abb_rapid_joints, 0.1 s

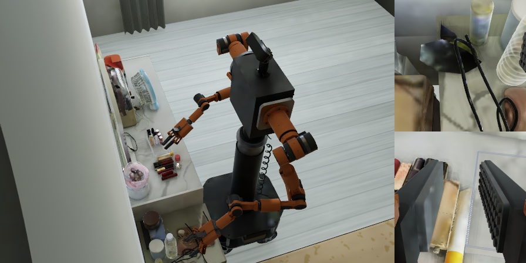R joints 84 -76 -103 -103 10 39 3, 422 -225 103, 80 20 -57, 24 -97 0, 24. L joints -67 -89 105 -116 20 48 -19, 464 401 64, 73 3 -68, 1 -100 -3, 72. Torso joints 52. Base. Camera 649 1169 1839, -19 -63 -76, -96 29 0
T_ROB_R: MoveAbsJ [84.4,-76.5,-102.9,-102.8,9.8,38.8,2.6], vmax, fine, tool0;
T_ROB_R: g_MoveTo 23.9;
T_ROB_L: MoveAbsJ [-66.8,-89.0,104.6,-115.8,20.4,48.3,-19.0], vmax, fine, tool0;
T_ROB_L: g_MoveTo 72.0;
Set_torso [52.2];
Set_base [0.0,0.0,0.0];

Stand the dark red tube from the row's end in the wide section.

T_ROB_R: MoveAbsJ [90.4,-85.9,-102.9,-102.4,3.4,54.0,0.8], vmax, fine, tool0;
T_ROB_R: g_MoveTo 25.7;
